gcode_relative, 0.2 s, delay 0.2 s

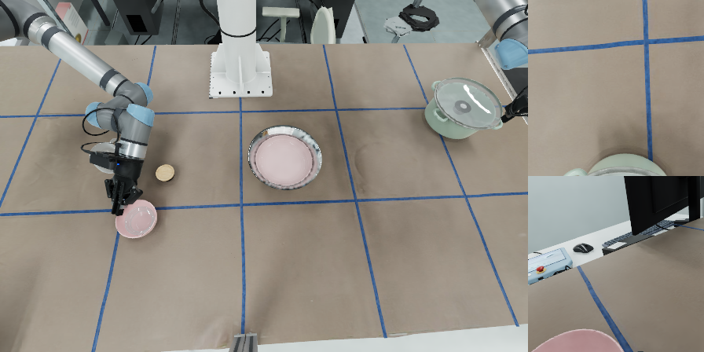R 620 -386 64, 84 -30 -46, -43 -88 -20, 14. L 446 834 234, -6 9 -99, -6 -99 -9, 87. Camera 857 24 807, -41 6 -91, 6 100 3

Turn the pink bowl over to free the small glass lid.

T1 G91 G1 X0.3 Y0.0 Z0.2 A0.2 B0.0 C0.0 S0.0
T2 G91 G1 X0.0 Y0.0 Z0.0 A0.0 B0.0 C0.0 S87.1
